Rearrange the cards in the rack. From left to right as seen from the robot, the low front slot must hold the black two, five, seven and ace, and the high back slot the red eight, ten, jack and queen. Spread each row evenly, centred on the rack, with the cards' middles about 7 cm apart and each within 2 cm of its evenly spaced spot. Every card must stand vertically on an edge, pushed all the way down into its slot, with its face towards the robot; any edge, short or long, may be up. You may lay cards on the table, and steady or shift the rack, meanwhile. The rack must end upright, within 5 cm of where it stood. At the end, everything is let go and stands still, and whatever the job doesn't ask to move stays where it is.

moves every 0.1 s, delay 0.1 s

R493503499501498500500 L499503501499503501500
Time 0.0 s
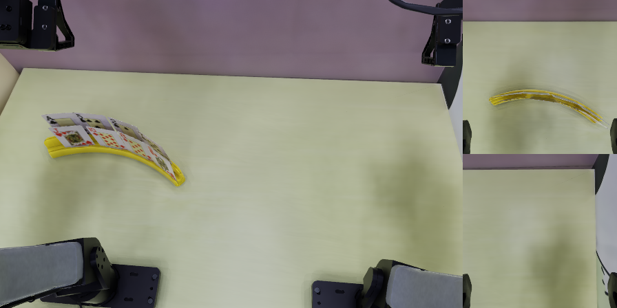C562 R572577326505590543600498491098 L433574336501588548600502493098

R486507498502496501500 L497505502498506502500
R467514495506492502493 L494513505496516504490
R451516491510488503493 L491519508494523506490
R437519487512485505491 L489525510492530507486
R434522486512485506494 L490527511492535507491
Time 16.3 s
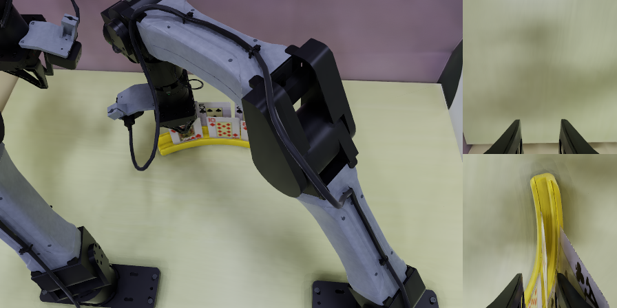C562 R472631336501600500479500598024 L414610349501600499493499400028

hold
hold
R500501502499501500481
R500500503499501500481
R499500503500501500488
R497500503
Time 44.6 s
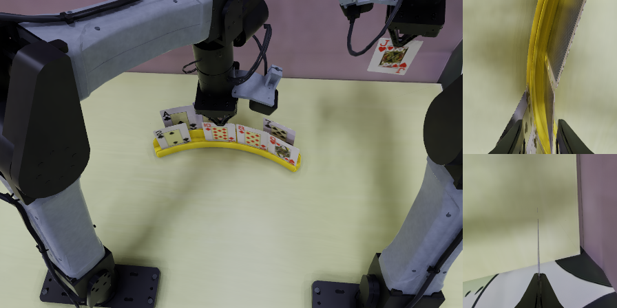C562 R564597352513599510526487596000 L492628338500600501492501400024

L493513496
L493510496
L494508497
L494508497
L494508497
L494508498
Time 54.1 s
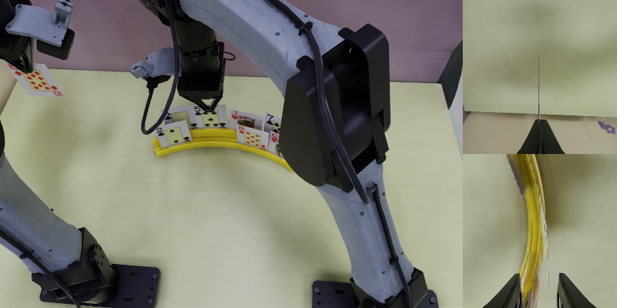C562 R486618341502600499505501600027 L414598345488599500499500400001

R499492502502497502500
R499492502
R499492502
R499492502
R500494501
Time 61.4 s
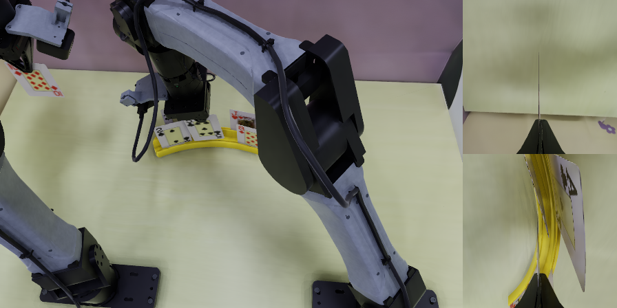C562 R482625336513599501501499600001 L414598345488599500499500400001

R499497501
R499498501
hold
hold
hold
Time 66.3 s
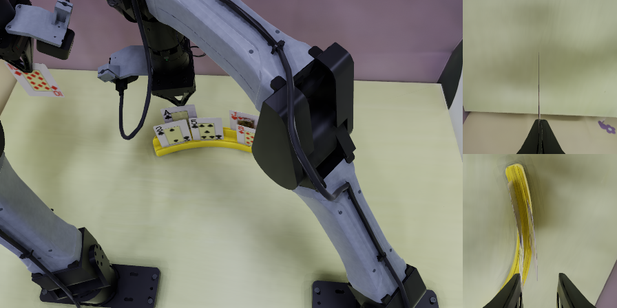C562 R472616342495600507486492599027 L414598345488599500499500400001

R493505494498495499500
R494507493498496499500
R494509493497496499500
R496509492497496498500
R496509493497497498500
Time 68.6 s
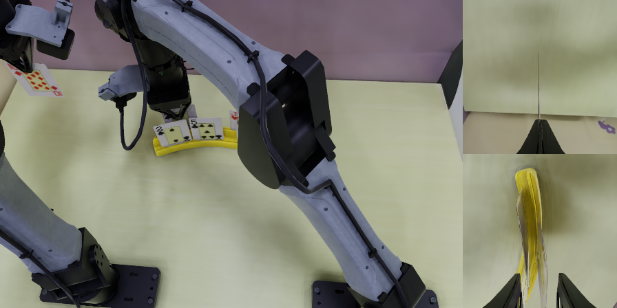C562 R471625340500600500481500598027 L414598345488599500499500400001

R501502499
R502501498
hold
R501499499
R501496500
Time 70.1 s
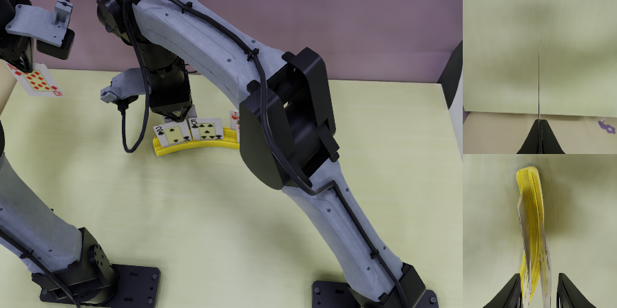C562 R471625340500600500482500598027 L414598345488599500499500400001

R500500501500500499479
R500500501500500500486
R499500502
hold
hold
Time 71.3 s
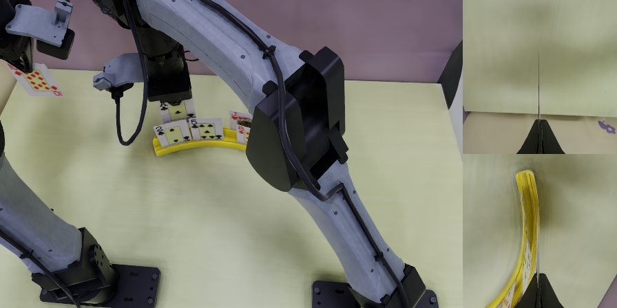C562 R472609339491599509483490598001 L414598345488599500499500400001

R519463486504503504500
R527489483498505497500
R547504490494510492500
R563505499495514491500
R577501509496518492500 L509500500
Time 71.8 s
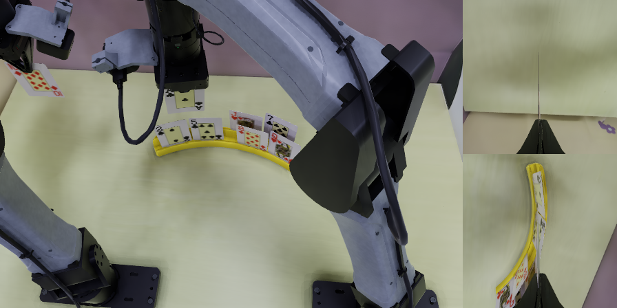C562 R483600333491599510489489599001 L414598345488599500499500400001

R583499514498519492500 L518500500
R583499513499518492500 L540501498501500500500
R583502511498517492500 L560501496
R584503510498516492500 L573499493503498500500
R584503510498515492500 L575497492505495500500
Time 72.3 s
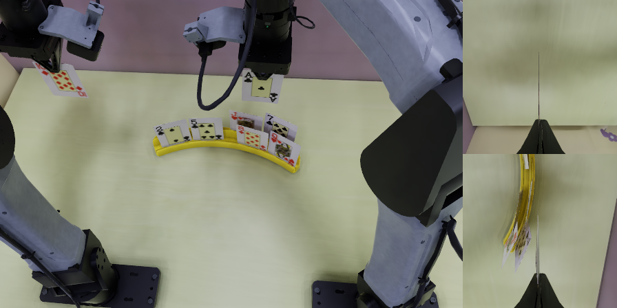C562 R516598339500600508516492598001 L431599345488599500493499400001

R584503508498514493500 L575497490505493499500
R584503507498513493500 L574498491505492499500
R585503506498513494500 L573499491505492498500
R584503506498512494500 L573499492505492497500
R582503504498512494500 L571499496505492496500
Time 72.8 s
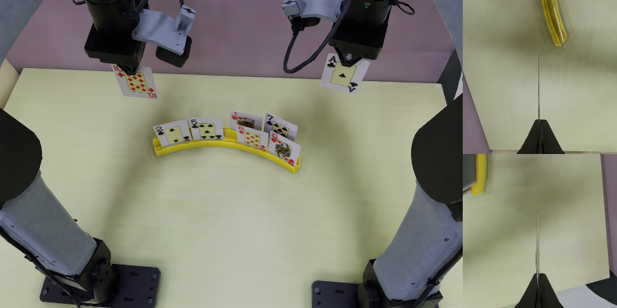C562 R550598344507600507540491591001 L464599342490599506491505400001

R579503505498511494500 L570500497505492495500
R561503506499508495500 L555503498503493496500
R545505506498505496500 L541505499501493497500
R525509504496501497500 L524522502495494501500
R515509503496500498500 L515539502490495505500
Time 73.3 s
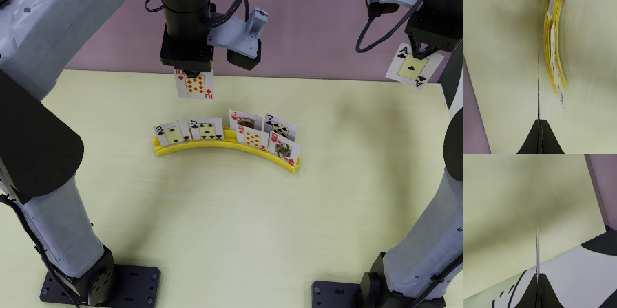C562 R572597346511599507552488585001 L484601341491599508495507400001

R509508503497499498500 L509547499491496504500
R508507502497500499500 L507548495494498502500
R508507502497500499500 L504533492496499500500
R508507502497500499500 L504520493
R507507501497500499500 L505510495
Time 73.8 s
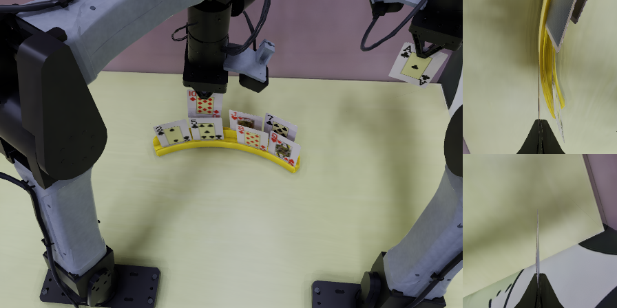C562 R573598346512599506551489585001 L485617342486599501497500400001

R505505500 L504508495
R503501500 L504506495
L504505495
L504504495
L504504495
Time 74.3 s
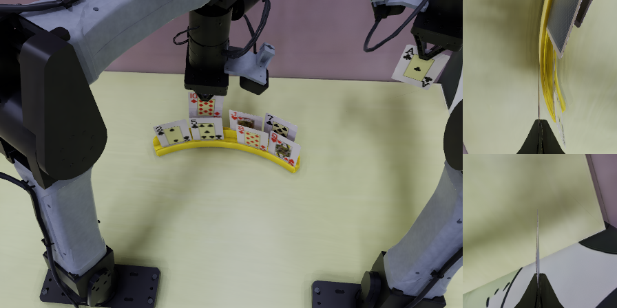C562 R574598347512599505551489586001 L485618342486599501497500400001

L504504495
L504504495
L504503495
L503501497
L501500498
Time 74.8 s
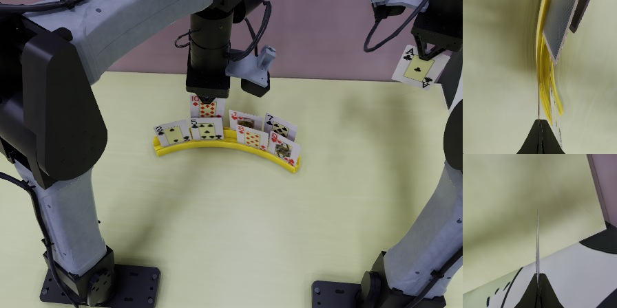C562 R574599347512599505551490586001 L486619341487599499498499400001

hold
hold
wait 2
L500500501
L501502501500500501500
L500505501
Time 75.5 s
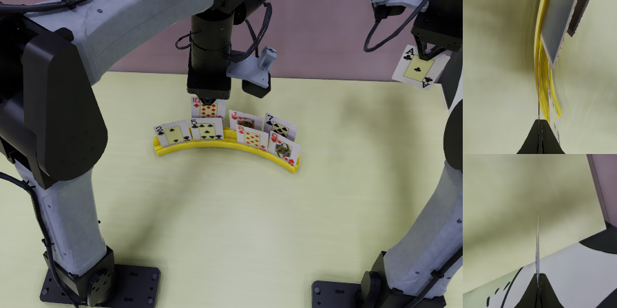C562 R574599347512599505551490586001 L486619341487599499498499400001

L500507501499500502500
L499509501498500503500
L499510501497500503500
L499512501497500503500
L499512501497500503500
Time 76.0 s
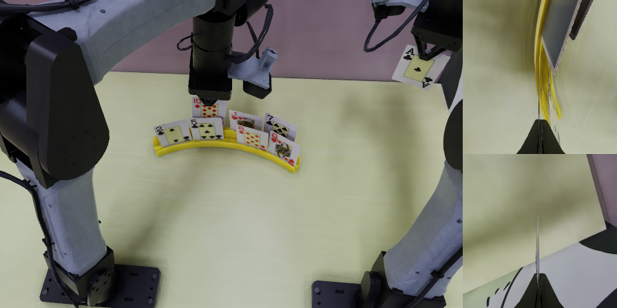C562 R574599347512599505551490586001 L487621341487599498498498400001

L499510501497500503500
L499510501497500503500
L499508501498500503500
L499506501
L499505501
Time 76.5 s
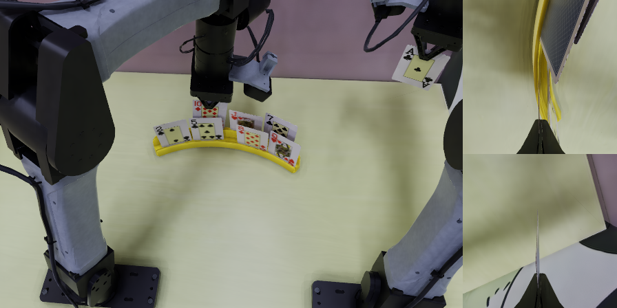C562 R574599347512599505551490586001 L487622341486599497498496400001

L499505501
L499504501
L499502501
hold
L500499502
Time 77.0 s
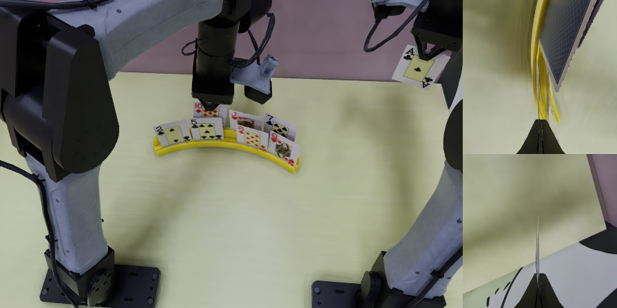C562 R574599347512599505551490586001 L487624341484599495498495400001

hold
L500499502
L500498502
L500498502
L500498501
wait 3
L499500500500500496500
L498501501500500492500
L497502499499500490500
L494500495498500489500
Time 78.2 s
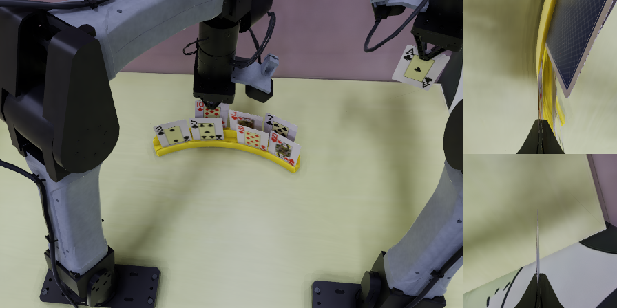C562 R574599347512599505551490586001 L487625342487599497498496400001

L494498495498499490514
L495498494498500492512
L499492493499502493509
L502486491501504494500
L513478486502510493500
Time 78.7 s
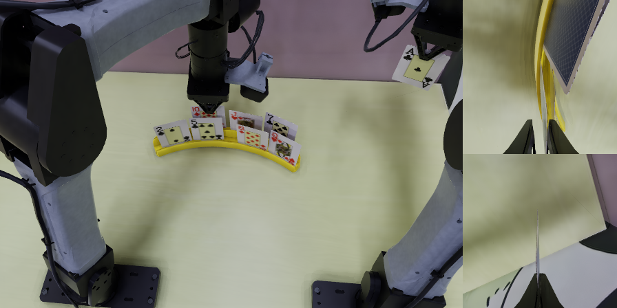C562 R574599347512599505551490586001 L487624342493600497497496400012

L524474480503516493500
L536479475502521494500
L543483475501524494500
L534487480500519495500
L524491486499514496500
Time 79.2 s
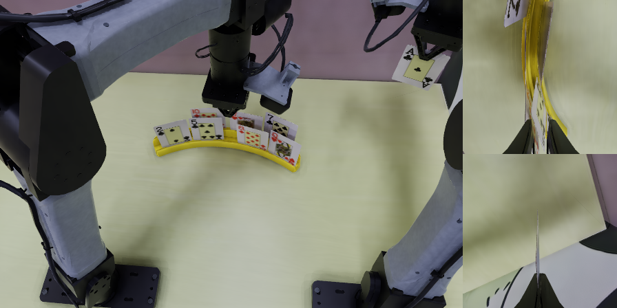C562 R574599347512599505551490586001 L499618335497600501474501404012

L512497492498508497500
L506500495498505498500
L503502496497503498500
L503502496497503498500
L503502496497502498500
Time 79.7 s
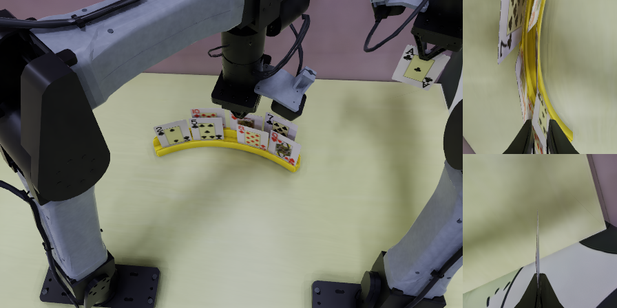C562 R574599347512599505551490586001 L501617334498600502468501405012

L503501496497502498500
L502501497498501498500
L501501498
hold
hold
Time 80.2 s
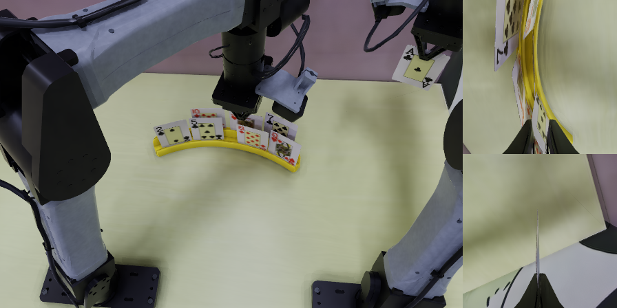C562 R574599347512599505551490586001 L502617333500600500467500406012

hold
hold
hold
hold
hold
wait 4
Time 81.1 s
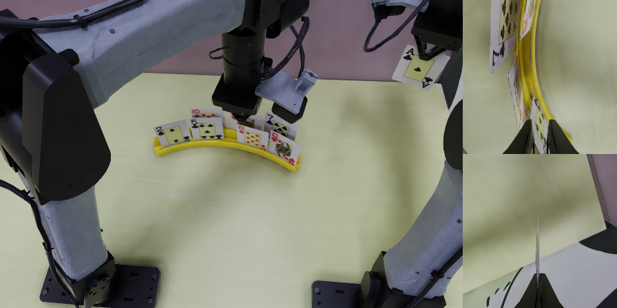C562 R574599347512599505551490586001 L502618332499600499467499406012

hold
L501511502
L502523504500499500500
L502522506
L502516508
L503513509
L503513510
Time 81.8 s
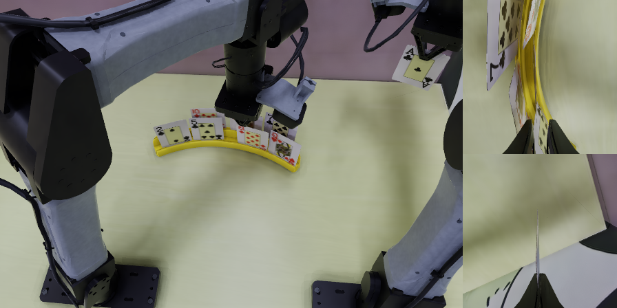C562 R574599347512599505551490586001 L503624333499600500467499406012

L502513509500499501512
L501513508500499500512
L499517506500499500506
L497521503
L496519502
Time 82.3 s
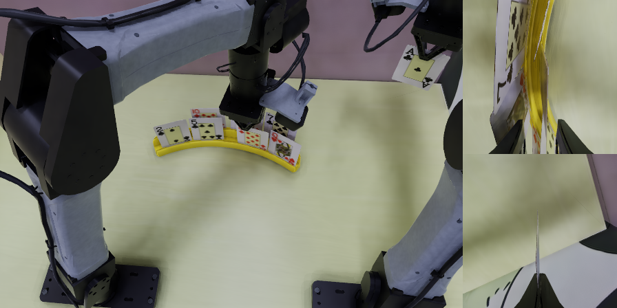C562 R574599347512599505551490586001 L504628334500600500467500406024

L497516502
L497511503
L498508503
L498506504
L498506504
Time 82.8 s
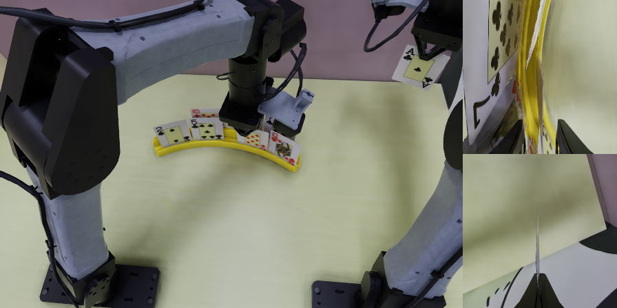C562 R574599347512599505551490586001 L504631334500600500467499406024

L498506504
L498505504
L498505503
L499504502
L500502501
hold
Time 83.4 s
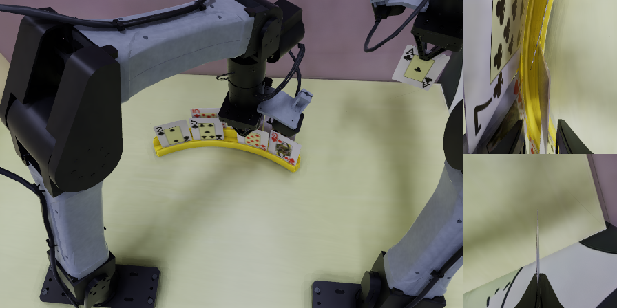C562 R574599347512599505551490586001 L503632335499600499467499405024

hold
hold
L500500502500500500482
L501500502500500500482
L501499502500500500486
L502498502
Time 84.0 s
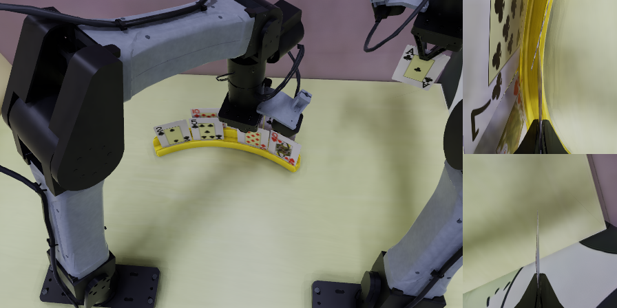C562 R574599347512599505551490586001 L503633335499600499467498405001

L502497502
L502497502
L502497502
L502489502
L502480502
L502458502
L503441503
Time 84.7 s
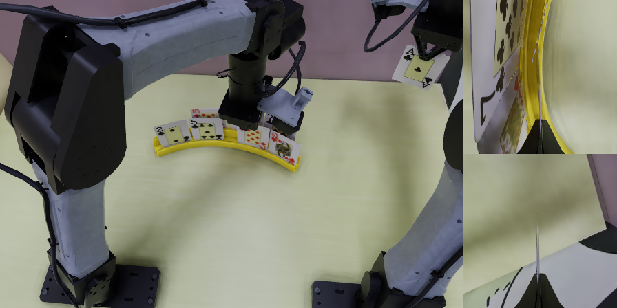C562 R574599347512599505551490586001 L503628334497600497467496406001

L502430505504499497500
L499429505506498496500
L481446505507491496500
L464461506508484497500
L441474506506474501500
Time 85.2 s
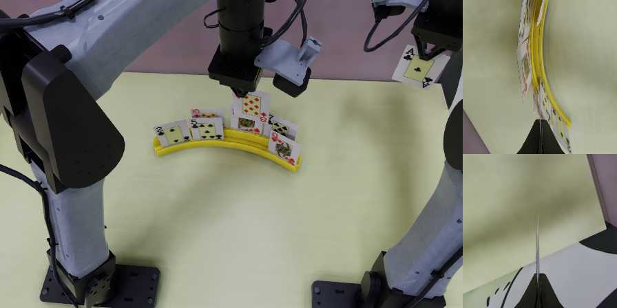C562 R574599347512599505551490586001 L499605337501600501473501404001

L427479503506468504500
L425486503505466506500
L427491502504466507500
L446498501502474507500
L461502499500481507500
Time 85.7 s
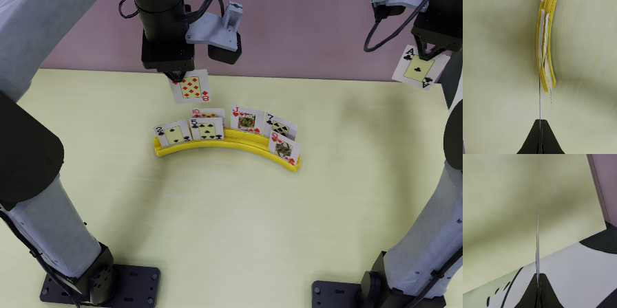C562 R574599347512599505551490586001 L472601340495600503514504401001

L480521495497490507500
L489537493494494506500
L494542492495496505500
L495539493498497504500
L496527495499498503500
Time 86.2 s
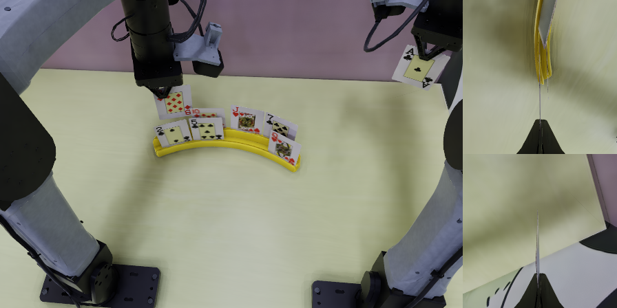C562 R574599347512599505551490586001 L468614339490599496522499402001

L496516496500498503500
L497506498
L497505498
L497503498
L497502498
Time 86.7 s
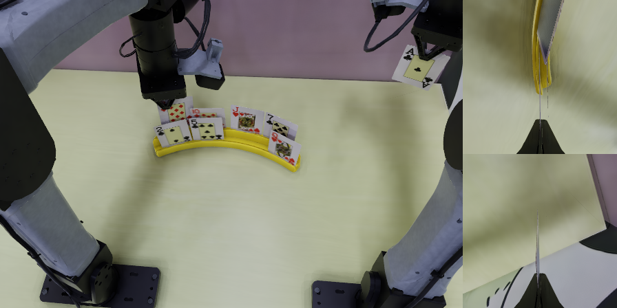C562 R574599347512599505551490586001 L468618339490599496522498403001

L497502497
L497502497
L498500498
hold
L500498499
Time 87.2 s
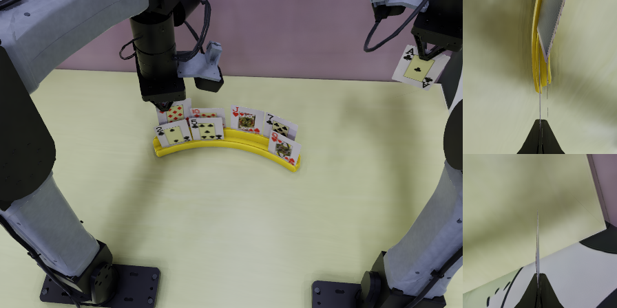C562 R574599347512599505551490586001 L467619338488599495524498403001

hold
L500498499
L501497500
L501497500
L501497500
